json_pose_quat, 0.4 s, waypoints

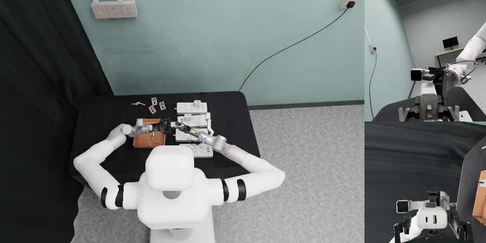R 416 -30 237, 45 88 14, 24 3 -97, 69. L 420 3 236, -2 -98 20, -97 -3 -23, 27. Camera -197 -34 1317, 51 -2 -86, -5 -100 -1
{"right": {"position": [0.416, -0.030, 0.237], "rotation": [0.711, -0.651, 0.090, -0.252], "gripper": 0.069}, "left": {"position": [0.420, 0.003, 0.236], "rotation": [0.487, 0.387, -0.498, 0.604], "gripper": 0.027}}

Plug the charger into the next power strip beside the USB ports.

{"right": {"position": [0.417, -0.031, 0.237], "rotation": [0.710, -0.650, 0.093, -0.254], "gripper": 0.003}, "left": {"position": [0.420, 0.004, 0.236], "gripper": 0.000}}
